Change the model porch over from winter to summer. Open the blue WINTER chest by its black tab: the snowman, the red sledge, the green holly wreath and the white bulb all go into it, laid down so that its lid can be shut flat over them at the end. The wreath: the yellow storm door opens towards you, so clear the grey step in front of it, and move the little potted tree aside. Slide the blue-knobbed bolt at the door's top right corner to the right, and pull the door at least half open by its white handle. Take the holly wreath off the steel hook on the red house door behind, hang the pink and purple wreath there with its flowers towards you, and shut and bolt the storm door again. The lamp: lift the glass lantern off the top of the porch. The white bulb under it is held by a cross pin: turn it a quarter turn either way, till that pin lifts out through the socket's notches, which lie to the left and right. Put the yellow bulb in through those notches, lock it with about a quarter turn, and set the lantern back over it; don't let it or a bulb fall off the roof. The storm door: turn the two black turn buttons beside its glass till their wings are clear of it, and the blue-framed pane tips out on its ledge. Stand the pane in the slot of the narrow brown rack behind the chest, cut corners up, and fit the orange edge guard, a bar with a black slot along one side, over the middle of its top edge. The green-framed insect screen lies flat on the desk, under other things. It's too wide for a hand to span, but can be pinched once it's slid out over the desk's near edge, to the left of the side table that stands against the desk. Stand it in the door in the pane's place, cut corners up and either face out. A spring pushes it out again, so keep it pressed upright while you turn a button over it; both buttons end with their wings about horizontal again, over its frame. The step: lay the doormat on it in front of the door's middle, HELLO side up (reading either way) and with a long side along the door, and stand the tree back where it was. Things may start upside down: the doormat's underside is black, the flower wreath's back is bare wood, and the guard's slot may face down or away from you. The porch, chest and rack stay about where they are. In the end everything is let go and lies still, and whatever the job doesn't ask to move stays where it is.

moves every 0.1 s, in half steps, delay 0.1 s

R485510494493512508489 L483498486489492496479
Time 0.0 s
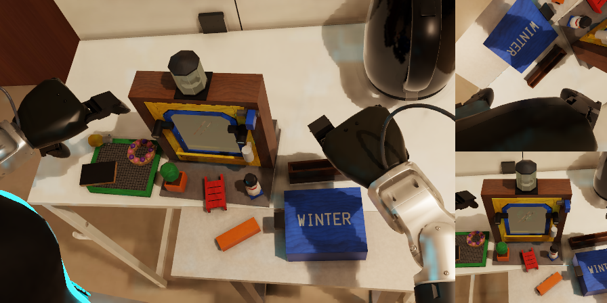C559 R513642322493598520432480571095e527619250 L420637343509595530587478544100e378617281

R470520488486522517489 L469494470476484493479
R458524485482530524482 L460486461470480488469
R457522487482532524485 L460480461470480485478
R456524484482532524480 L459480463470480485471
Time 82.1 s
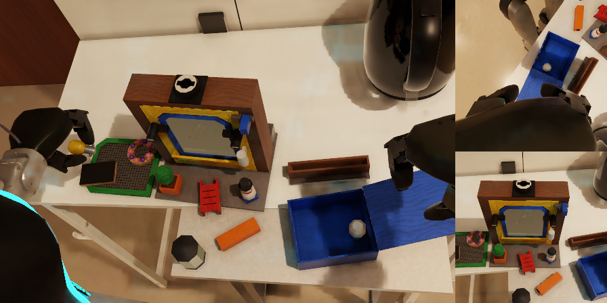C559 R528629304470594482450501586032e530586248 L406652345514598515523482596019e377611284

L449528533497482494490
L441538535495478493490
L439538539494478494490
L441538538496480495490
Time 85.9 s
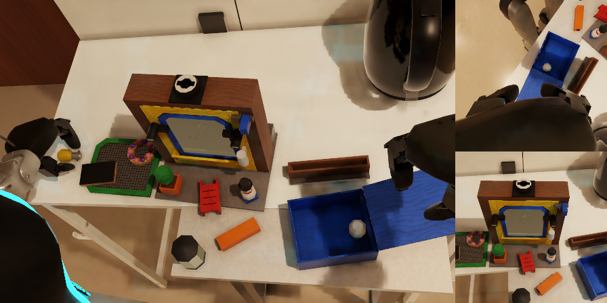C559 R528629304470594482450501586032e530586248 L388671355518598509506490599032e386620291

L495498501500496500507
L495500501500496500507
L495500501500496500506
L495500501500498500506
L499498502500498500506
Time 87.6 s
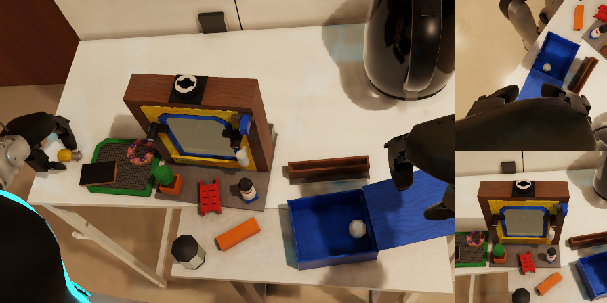C559 R528629304470594482450501586032e530586248 L386671355517598489514509599034e391618298

L499498502500500500505
L498500499500500500505
L502500501500500500505
L503500502500500500505
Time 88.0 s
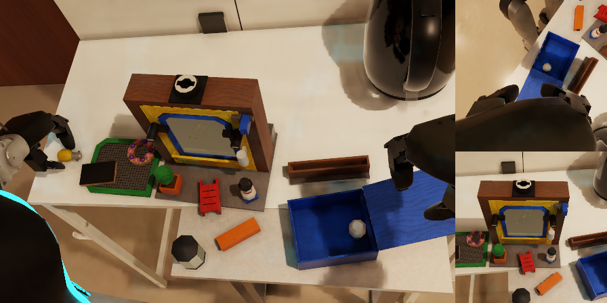C559 R528629304470594482450501586032e530586248 L386670355517598489514508599034e391618298

L498500499500500500505
L500500500500500500505
L502500501500500500505
L500500500500500500505
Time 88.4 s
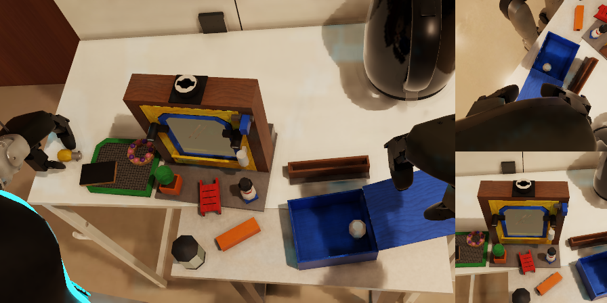C559 R528629304470594482450501586032e530586248 L385671355516598489514509599034e391618298

L502500501500500500505
L501500503500500500505
L501500503500500500463
L500500500500500500463
L500500500500500500477
L500500500500500500483
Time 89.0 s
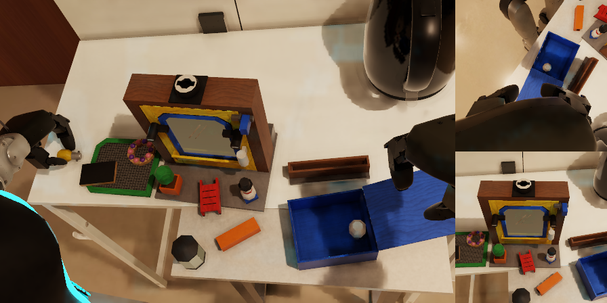C559 R528629304470594482450501586032e530586248 L386670355516598489514508599022e392618298

L498502499500500500483
L502500501500500500483
hold
hold
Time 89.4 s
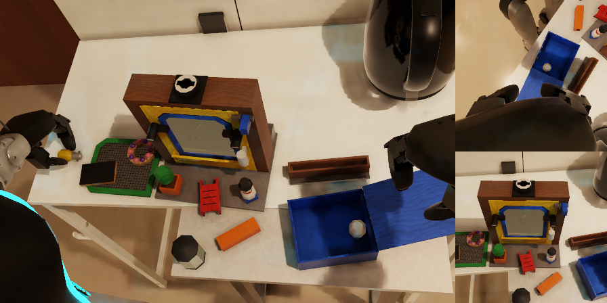C559 R528629304470594482450501586032e530586248 L386670355517598489514508599022e392618298

hold
hold
hold
L500480500
L503460499
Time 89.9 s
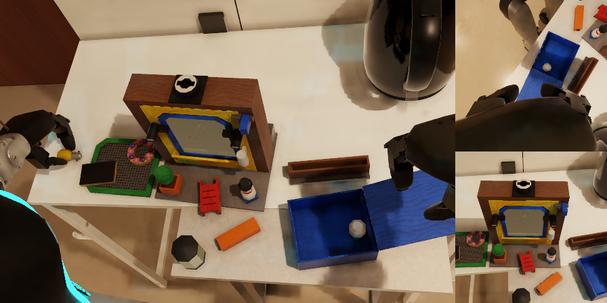C559 R528629304470594482450501586032e530586248 L385670355515598489514509599022e390616297

L517438503511510504490
L533424507520516509490
L543418509526524515490
L551416511532526516490
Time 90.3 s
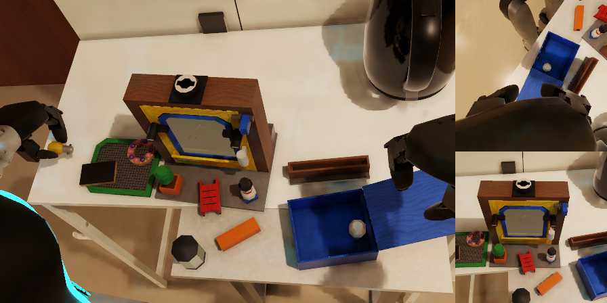C559 R528629304470594482450501586032e530586248 L389657355507600497524501597022e382611292

L550418510533526519490
L548418509535526520490
L551420508535526520490
L551424508537526519490
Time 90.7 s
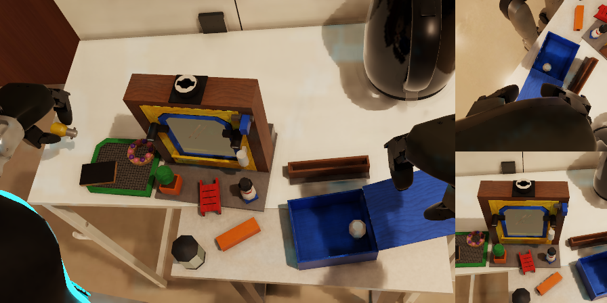C559 R528629304470594482450501586032e530586248 L397647355497599512538490592022e379606289

L552426507537526519490
L549424507539528520490
L552424507539528520490
L553428505539528520490
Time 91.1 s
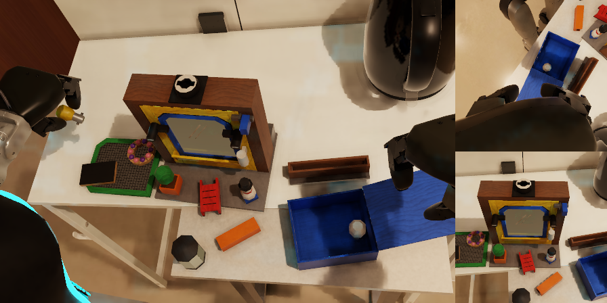C559 R528629304470594482450501586032e530586248 L406636355489594532554479581022e377603288

L552430502539526520490
L550432501539526520490
L551434499539526520490
L552436498539526520490
